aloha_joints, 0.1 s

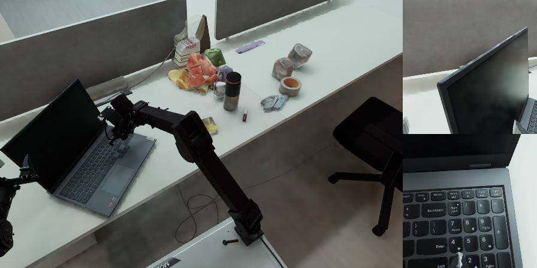R joints 18 138 120 -35 -9 -13, 567 -78 60, 49 35 -80, 56 -83 -1, 0. L joints -3 90 44 45 16 2, 471 240 228, 95 -32 -2, -32 -95 2, 87. Camera -183 -14 852, 56 -34 -76, -52 -86 0
[-0.057, 1.562, 0.766, 0.791, 0.278, 0.027, 0.98, 0.316, 2.402, 2.086, -0.603, -0.160, -0.220, 0.00]

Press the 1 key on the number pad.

[-0.057, 1.562, 0.766, 0.791, 0.278, 0.027, 0.99, 0.320, 2.366, 2.012, -0.556, -0.153, -0.212, 0.00]
